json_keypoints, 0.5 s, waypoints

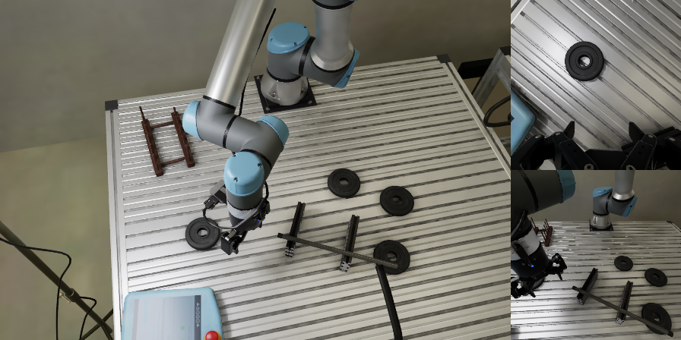R 523 -236 80, 0 0 -100, -61 80 0, 87. Camera 997 -316 1126, -53 12 -84, 22 98 0
{"arm": {"points": [523.2, -235.0, 200.5, 555.9, -278.2, 80.7, 490.8, -192.8, 80.3]}}

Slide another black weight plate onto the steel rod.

{"arm": {"points": [428.4, -347.2, 169.4, 447.0, -397.9, 49.5, 408.5, -297.4, 49.3]}}
